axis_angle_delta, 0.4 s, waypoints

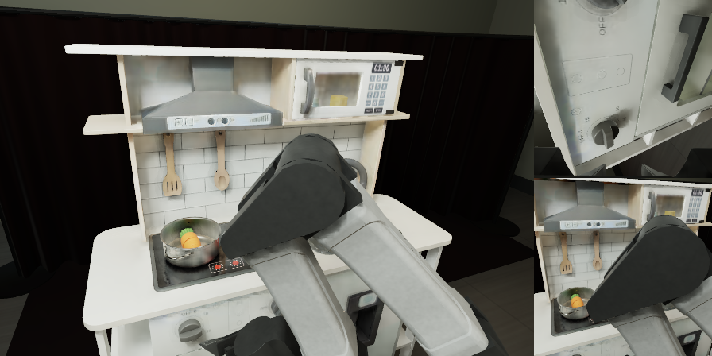R 236 262 -58, 85 25 -46, -46 -7 -89, 39. Camera -146 322 424, 86 -34 -39, -35 -94 4

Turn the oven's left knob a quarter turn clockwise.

position: -0.1 1.0 0.6; rotation: 0.27 -0.62 0.74 2.0; gripper: 3.8
